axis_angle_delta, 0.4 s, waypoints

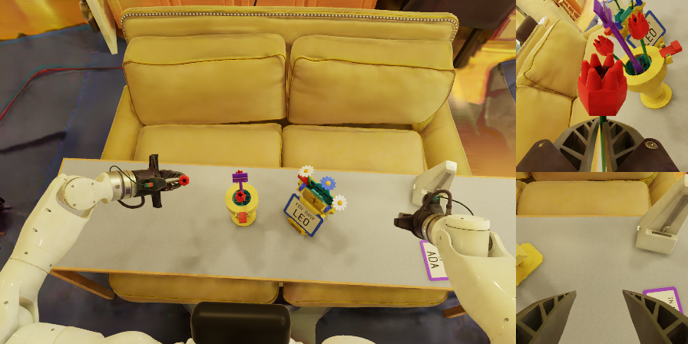R 386 -434 469, 50 -1 -87, -2 -100 0, 44. L 491 214 471, 41 -72 -56, -84 -7 -53, 5. Camera 12 -34 1450, 46 2 -89, 4 -100 -1

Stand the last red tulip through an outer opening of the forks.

right rotation: 0.63 0.04 0.78 0.1; gripper: 4.4
left position: -1.0 -8.7 3.7; rotation: -0.71 0.65 0.27 30.7; gripper: 0.0
